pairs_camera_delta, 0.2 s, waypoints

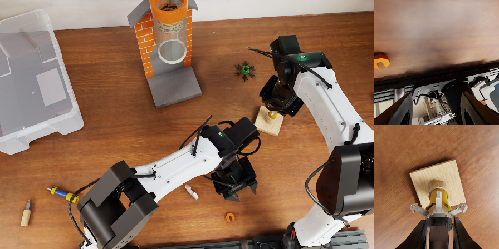R 248 -49 850, 10 26 96, 79 57 -23, 22. L 150 179 795, 47 67 57, 87 -48 -15, 42. Camera 893, 0 -37 -93

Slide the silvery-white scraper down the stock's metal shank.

R: position x=+2 y=+0 z=+1 rotation rx=-0.9 ry=-2.9 rz=-4.5 grip=-2 | L: position x=-14 y=+23 z=-10 rotation rx=-0.6 ry=-9.1 rz=+6.9 grip=-1
